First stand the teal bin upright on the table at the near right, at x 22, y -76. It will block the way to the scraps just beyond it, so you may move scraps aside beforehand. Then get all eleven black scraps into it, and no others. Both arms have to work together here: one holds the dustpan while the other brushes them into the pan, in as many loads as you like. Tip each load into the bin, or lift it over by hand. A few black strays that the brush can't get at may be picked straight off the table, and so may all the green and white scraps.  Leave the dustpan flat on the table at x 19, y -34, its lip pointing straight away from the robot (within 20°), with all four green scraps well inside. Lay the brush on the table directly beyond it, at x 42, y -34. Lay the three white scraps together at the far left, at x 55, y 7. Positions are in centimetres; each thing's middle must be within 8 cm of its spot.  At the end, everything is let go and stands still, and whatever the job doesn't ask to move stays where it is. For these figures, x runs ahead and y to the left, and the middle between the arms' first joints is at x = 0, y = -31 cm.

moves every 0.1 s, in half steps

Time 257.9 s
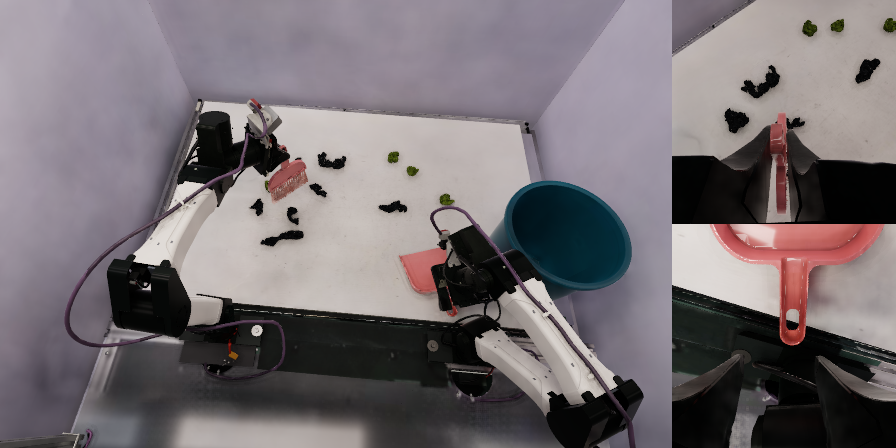C562 R567720311496599514598501519054 L474673393570528566569498428008

R510502499 L503486510508502497500
R508502499 L502490506506502498500
R508502499 L502492506
R508502499 L502494504
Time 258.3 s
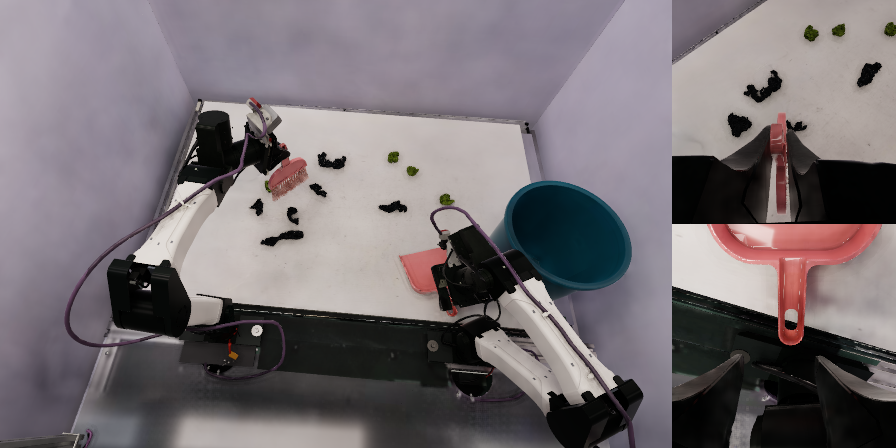C562 R568720311497599514598500519054 L474672393570526567569499428008

R508502497 L502496504
R508502497 L502496504
R508502497 L502498504
R506502500 L502498502
R506502500 L502498502
R506502500
R506502500 L500498502
R506502500 L502498502
R506502500 L500498502
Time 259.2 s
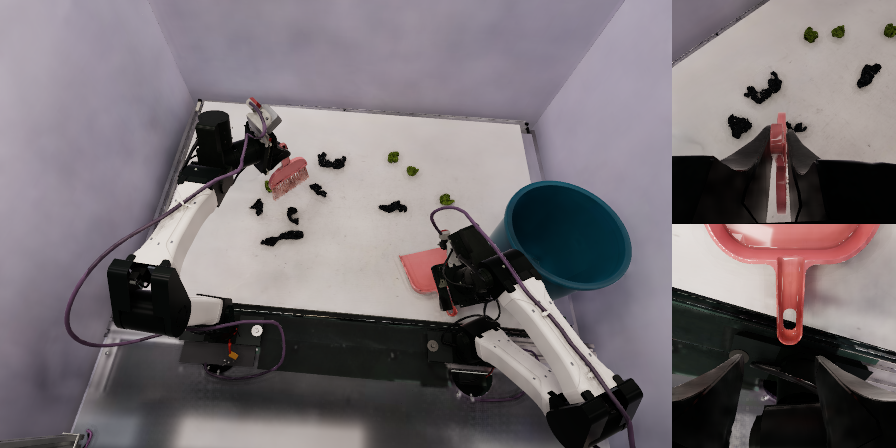C562 R568720311498599513598500519054 L474672393570526567569500428008

R504502498
hold
hold
hold
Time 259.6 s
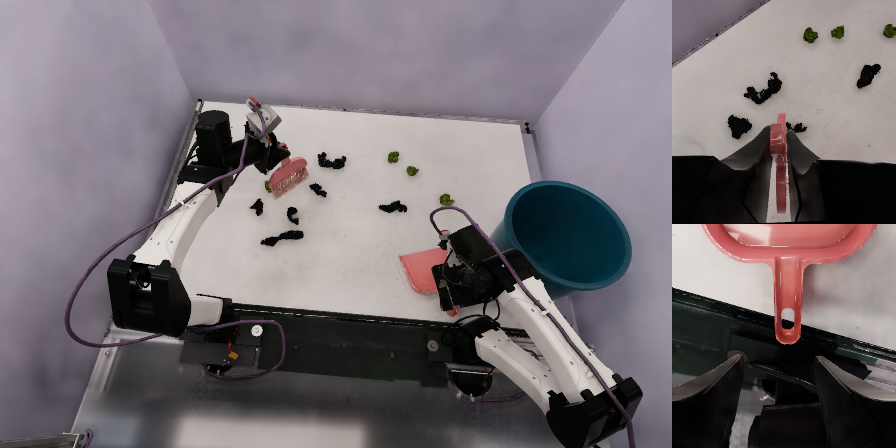C562 R569720311499599513598499519054 L474672394570525566569500427008

hold
hold
R502504500
R502508500
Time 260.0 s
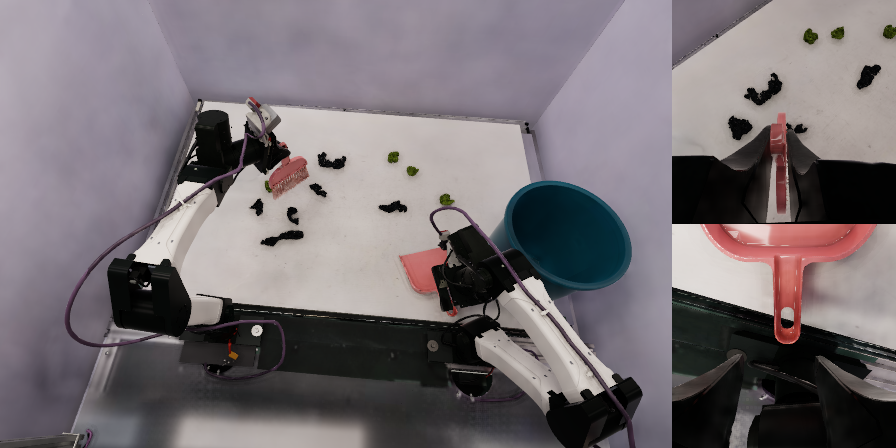C562 R569720311499599513598499519054 L474672394571525566569500427008

R504522502
R504532506
R505538510
R501536514506496504500
